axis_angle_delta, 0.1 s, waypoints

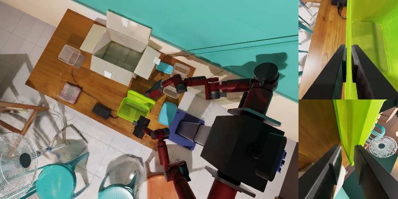R 577 -100 152, 53 59 -61, -1 73 69, 19. L 570 141 90, 58 -1 -82, 2 -100 3, 6. Camera 484 56 1305, 5 -11 -99, -91 -42 0

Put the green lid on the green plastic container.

right position: -0.1 0.4 -0.2; rotation: 0.99 0.11 0.00 4.7
left position: 0.0 0.1 0.0; rotation: 0.48 0.37 -0.80 0.7; gripper: 0.0
